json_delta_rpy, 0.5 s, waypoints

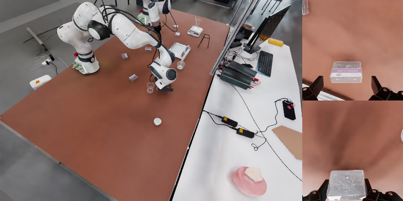R 627 -358 33, -28 54 -79, -90 -44 2, 66. L 355 163 62, 27 21 -94, -58 81 2, 90. Camera 860 -1152 860, -22 55 -81, 89 46 7

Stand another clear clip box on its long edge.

{"right": {"position": {"x": 4.5, "y": 0.5, "z": -5.8}, "rotation": {"roll": -0.1, "pitch": -0.9, "yaw": 0.2}, "grip": 1.00}, "left": {"position": {"x": 3.7, "y": -1.5, "z": -10.8}, "rotation": {"roll": -0.6, "pitch": -0.7, "yaw": -0.4}}}
